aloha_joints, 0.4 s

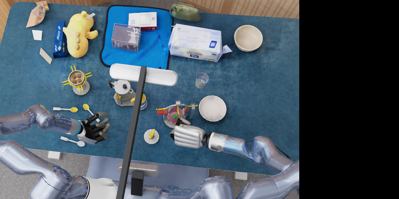R joints 21 -62 30 -104 15 -43 165, 278 -138 152, 35 5 -93, -14 99 0, 29, tips -16 99 118, -32 127 137, -27 82 75, -44 82 67, -61 88 57. L joints -34 -57 -29 -113 76 -24 207, 304 164 111, 92 -32 -23, -25 -5 -97, 28, tips 32 94 114, 58 124 134, 54 83 87, 90 89 99, 80 91 59. Camera -82 -48 1505, 32 3 -95, 11 -99 0
[-0.598, -0.994, -0.500, -1.973, 1.333, -0.425, 3.618, 0.27, 0.032, 0.094, 0.114, 0.058, 0.124, 0.134, 0.054, 0.083, 0.087, 0.090, 0.089, 0.099, 0.080, 0.091, 0.059, 0.366, -1.085, 0.515, -1.811, 0.261, -0.754, 2.876, 0.28, -0.016, 0.099, 0.118, -0.032, 0.127, 0.137, -0.027, 0.082, 0.075, -0.044, 0.082, 0.067, -0.061, 0.088, 0.057]

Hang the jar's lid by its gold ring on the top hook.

[-0.598, -0.994, -0.500, -1.973, 1.333, -0.425, 3.618, 0.33, 0.031, 0.094, 0.113, 0.058, 0.123, 0.134, 0.054, 0.083, 0.087, 0.090, 0.089, 0.099, 0.080, 0.091, 0.059, 0.478, -1.026, 0.548, -1.826, 0.291, -0.743, 2.955, 0.00, -0.016, 0.099, 0.118, -0.032, 0.127, 0.137, -0.027, 0.082, 0.075, -0.044, 0.082, 0.067, -0.061, 0.088, 0.057]
